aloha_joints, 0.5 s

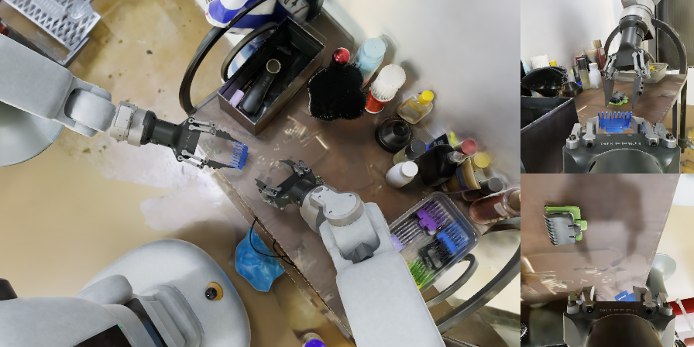R joints -148 -74 82 89 -99 13 25, 424 130 46, -10 62 -78, -100 -6 8, 62. L joints 148 9 -47 -109 -47 -44 -6, 385 199 58, 63 -74 -23, -77 -62 -14, 50. Camera 306 -6 962, 11 15 -98, 82 -57 0
[2.585, 0.155, -0.822, -1.901, -0.815, -0.764, -0.112, 0.49, -2.585, -1.300, 1.431, 1.559, -1.724, 0.223, 0.440, 0.60]

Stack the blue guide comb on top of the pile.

[2.585, 0.155, -0.822, -1.901, -0.815, -0.764, -0.112, 0.37, -2.635, -1.348, 1.426, 1.364, -1.927, -0.110, 0.735, 0.60]
